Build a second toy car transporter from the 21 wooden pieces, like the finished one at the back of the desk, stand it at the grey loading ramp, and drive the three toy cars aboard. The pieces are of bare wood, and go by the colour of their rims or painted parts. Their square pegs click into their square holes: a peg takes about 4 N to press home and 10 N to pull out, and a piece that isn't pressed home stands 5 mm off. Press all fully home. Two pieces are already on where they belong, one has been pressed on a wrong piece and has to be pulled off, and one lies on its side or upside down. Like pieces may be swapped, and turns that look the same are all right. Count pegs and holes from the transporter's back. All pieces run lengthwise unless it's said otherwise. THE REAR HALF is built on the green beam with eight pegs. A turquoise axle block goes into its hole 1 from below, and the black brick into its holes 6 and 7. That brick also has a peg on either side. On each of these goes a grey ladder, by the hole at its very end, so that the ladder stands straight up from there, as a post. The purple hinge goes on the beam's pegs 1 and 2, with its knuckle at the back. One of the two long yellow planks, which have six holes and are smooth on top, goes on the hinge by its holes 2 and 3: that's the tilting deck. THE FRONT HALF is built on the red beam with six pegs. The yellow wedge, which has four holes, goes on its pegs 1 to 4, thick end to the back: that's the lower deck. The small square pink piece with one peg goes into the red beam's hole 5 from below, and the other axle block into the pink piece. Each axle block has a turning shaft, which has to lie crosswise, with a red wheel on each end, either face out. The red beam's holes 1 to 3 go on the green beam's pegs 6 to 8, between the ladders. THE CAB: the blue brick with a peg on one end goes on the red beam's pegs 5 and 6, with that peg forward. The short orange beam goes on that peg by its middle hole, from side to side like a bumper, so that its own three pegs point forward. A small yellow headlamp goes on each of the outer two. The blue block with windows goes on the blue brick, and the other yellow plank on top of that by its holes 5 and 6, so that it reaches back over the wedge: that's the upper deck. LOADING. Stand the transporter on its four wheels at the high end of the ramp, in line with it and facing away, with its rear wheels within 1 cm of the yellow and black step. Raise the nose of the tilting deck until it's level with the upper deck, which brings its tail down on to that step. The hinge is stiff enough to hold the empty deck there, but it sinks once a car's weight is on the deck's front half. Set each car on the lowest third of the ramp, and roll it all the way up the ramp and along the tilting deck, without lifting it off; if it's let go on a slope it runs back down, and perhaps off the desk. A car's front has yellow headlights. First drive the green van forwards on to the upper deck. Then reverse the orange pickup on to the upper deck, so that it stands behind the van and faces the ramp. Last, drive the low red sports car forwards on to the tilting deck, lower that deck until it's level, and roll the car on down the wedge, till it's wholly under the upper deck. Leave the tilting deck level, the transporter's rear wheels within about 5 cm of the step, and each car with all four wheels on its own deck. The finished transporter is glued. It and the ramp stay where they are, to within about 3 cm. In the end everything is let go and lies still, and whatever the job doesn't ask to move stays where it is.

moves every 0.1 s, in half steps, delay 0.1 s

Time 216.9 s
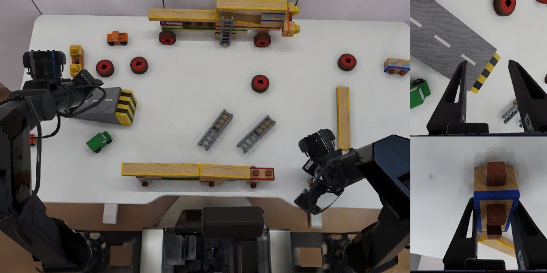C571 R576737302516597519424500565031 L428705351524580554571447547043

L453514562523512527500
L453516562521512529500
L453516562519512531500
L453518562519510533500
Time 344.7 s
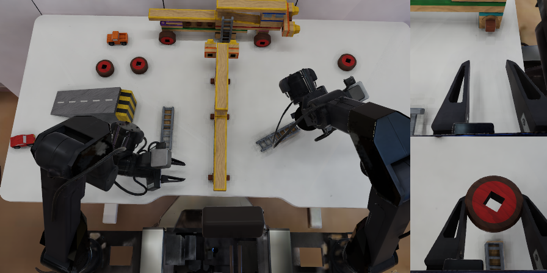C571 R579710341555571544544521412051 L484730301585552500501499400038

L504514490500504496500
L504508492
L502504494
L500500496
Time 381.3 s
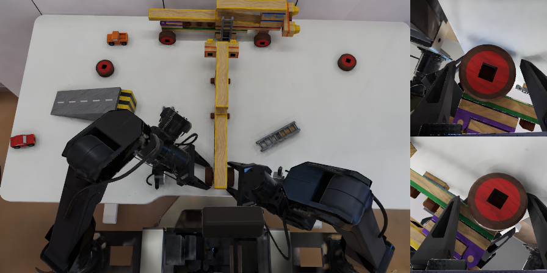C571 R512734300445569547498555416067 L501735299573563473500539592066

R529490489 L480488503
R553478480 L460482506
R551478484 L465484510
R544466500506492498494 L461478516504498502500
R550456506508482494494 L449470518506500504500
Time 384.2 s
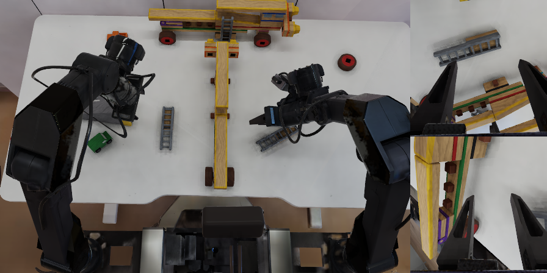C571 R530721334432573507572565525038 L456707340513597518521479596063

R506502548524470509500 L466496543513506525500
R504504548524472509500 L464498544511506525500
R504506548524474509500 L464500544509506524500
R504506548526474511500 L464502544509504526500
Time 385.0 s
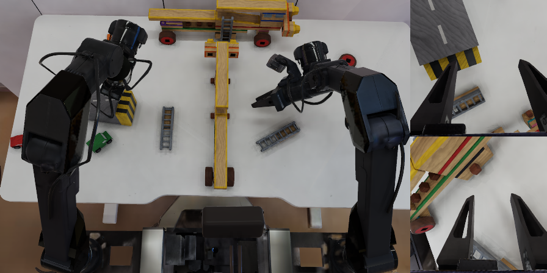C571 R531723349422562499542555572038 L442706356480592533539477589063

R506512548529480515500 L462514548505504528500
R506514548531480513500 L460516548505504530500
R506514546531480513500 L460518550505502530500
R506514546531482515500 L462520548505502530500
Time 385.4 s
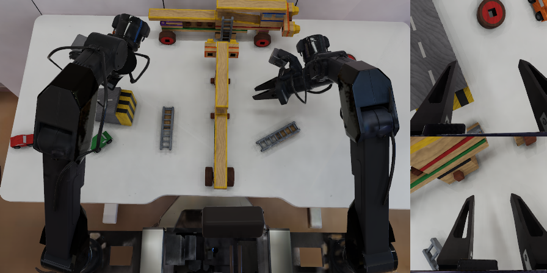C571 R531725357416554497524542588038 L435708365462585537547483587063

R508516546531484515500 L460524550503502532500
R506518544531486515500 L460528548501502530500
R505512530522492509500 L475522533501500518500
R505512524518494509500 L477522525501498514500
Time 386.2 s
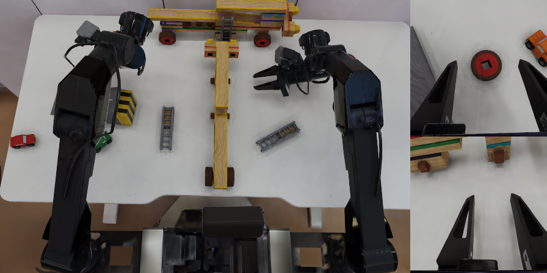C571 R532730368409541498504514599038 L424715379439568540552497585063

R493506514510498504500 L488516509502498506500
R491504512510498504500 L490516508
R492506510508498502500 L492516506500500504500
R490504510508498502500 L490518504
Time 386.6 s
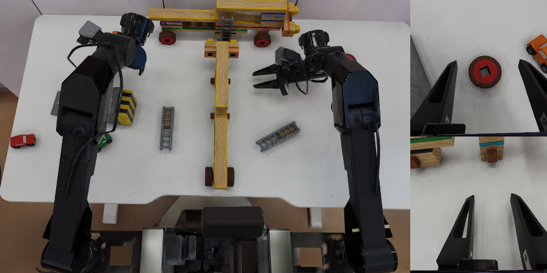C571 R532732370408539499503509600038 L423718381436565541552498585063

R488504509510496504500 L490518506498500504500
R488502507508496504500 L492514504
R492502504 L494508502
R496498502 L494502502
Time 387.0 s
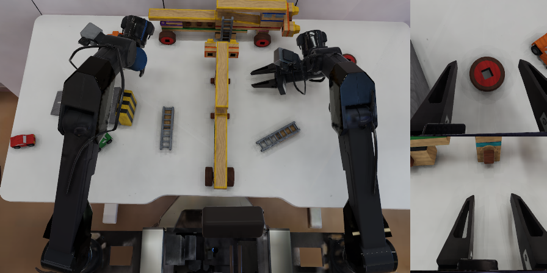C571 R531733371407538499501506600038 L422720381435565540552500585063

R496494502 L496500502
R496494502 L496500502
R496496502
R496496502
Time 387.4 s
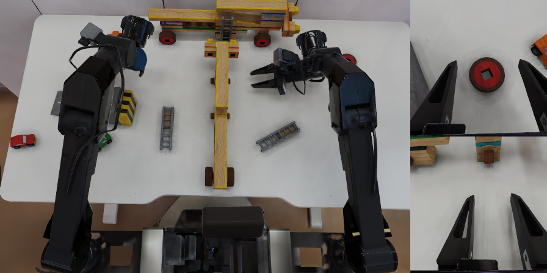C571 R531733371407537499501505600038 L422720381435565540552500585063

hold
hold
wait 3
R476504499502502498500 L498524502
R454508498 L498548504
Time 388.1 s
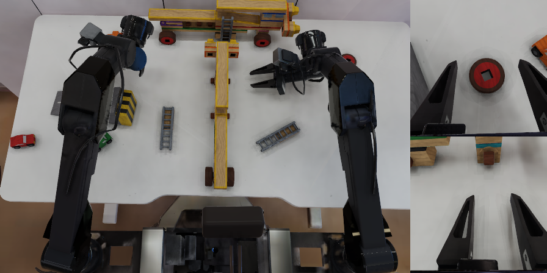C571 R530733372407537500501504600038 L422721382435564540552499585063

R458506490 L498546500
R462506492 L498544498496502502500
R470508499 L500536500
R472506501 L500534500
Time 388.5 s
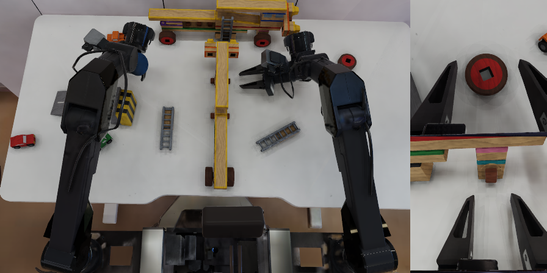C571 R522734371407537500501503600038 L422728383435564541553500585063

R472506497 L498534498
R478506497 L498528498
R484508497 L498520498
R486508499 L500516498
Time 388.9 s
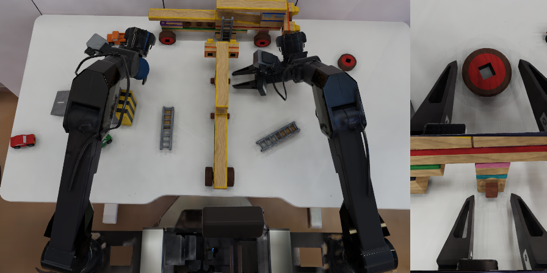C571 R517734371407537500501503600038 L422734383435564541553500585063

R486506499 L500518498
R488506499 L500516498
R490508500 L500516498
R490508500 L500514498
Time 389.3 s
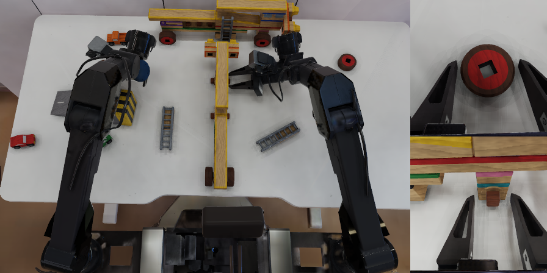C571 R514734371407537500501503600038 L422736383435564541553500585063

R494508500500500498462 L500510498498500500460
R498506500500500498462 L500504498498500500460
R500504500500502500476 L500502498498500500460
R502504500500502500488 L500502498500500500460
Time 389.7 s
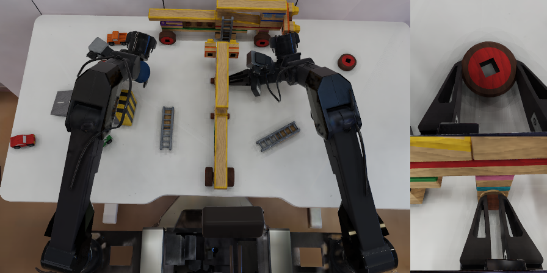C571 R513735371407537500501502600013 L421738383435564540553500585051

R502504500500500500488 L500502498500500500460
R502504500500500498488
R502504500
R502504500
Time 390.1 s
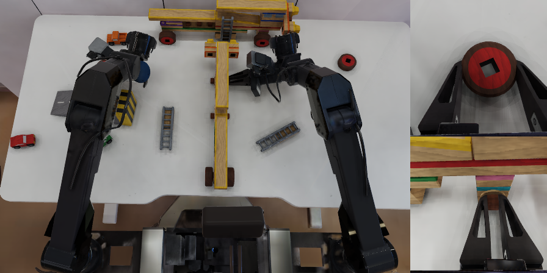C571 R513735371407537500501502600013 L421738383435564540553500585051

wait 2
R504490500502500500490 L504470500502502496490
R506480500506500500490 L508442502502502494490
R506472500506500500490 L526438511511500482490
R506468500506500502490 L541448522519500469490
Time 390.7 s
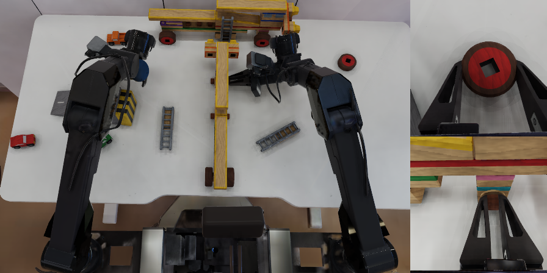C571 R514735371408538501501501600013 L422734382437567540553499585051

R502470502506500502490 L549468520520502465490
R498472504506500504490 L551476516518502465490
R494474506506500504490 L557482515516502465490
R492474506506498504490 L559484513514504465490
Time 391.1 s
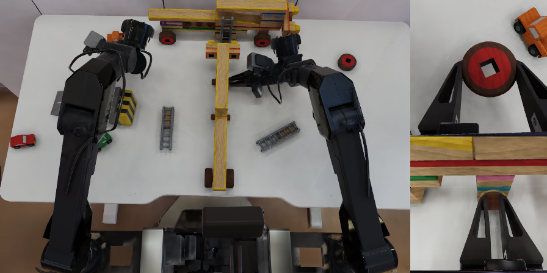C571 R514735370408539502502501600013 L431729385454575548550477584051

R492474506506498504490 L560484511512504464490
R492474506506498504490 L560486507512502462490
R492476506506498504490 L562486507510502462490
R492476504506498504490 L564488503508504462490
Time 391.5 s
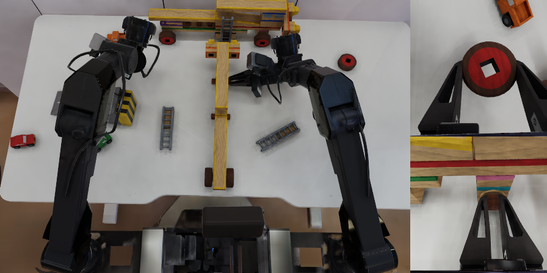C571 R514734370408540502502501600013 L442728386475581553542459581051

R492476504506498504490 L564488503506504462490
R492476504506498504490 L564488499504504462490
R494478502504498504490 L566490497504506464490
R494482502 L566492495502506464490
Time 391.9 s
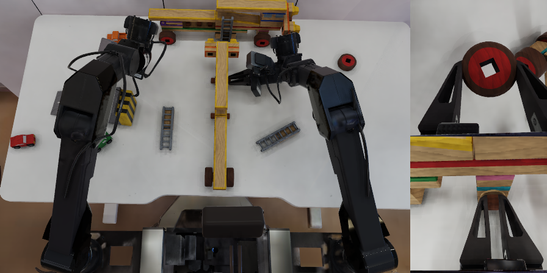C571 R513733371408539502502500600013 L454727386498583555531448579051

R498490502 L567494489498506462490
R498496502 L565494487496504462490
L563496485494504464490
L565498483494506464490
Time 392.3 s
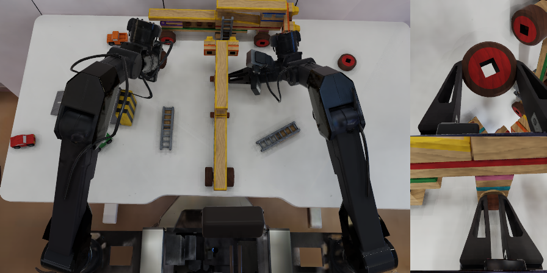C571 R513731371407538502502498600013 L466727384522582552518444581051

L563500479492508466490
L561504475488508465490
L559506475486506465490
L555510472485506469490
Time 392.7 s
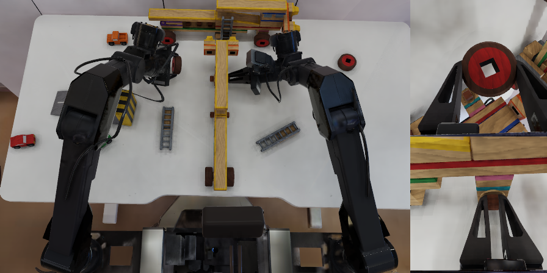C571 R513731371407538502502498600013 L478728379545577545507447585051

L535512482491506482490
L531512483491506486490
L531510483491504484490
L531512483491504486490
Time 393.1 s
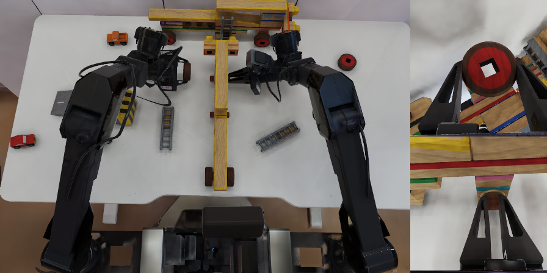C571 R513731371407538502502498600013 L485730375557573537502454589051

L527512483490504490490
L524508491494502494490
L522504495
L522500499500502496490
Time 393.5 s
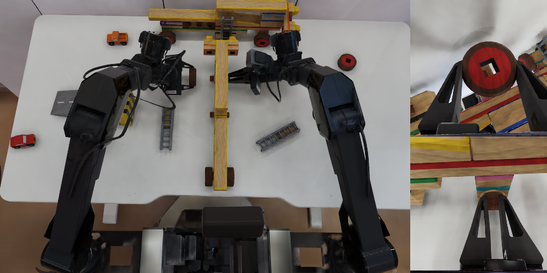C571 R513731371407538502502498600013 L489732372562572532501459591051

L522498499
L522498501
L522498499
L516496501
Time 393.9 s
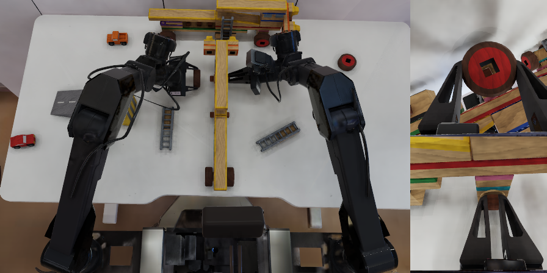C571 R513731371407538502502498600013 L492733372563571531501460592051

L508496502
L506496504
L504498504
L504498504
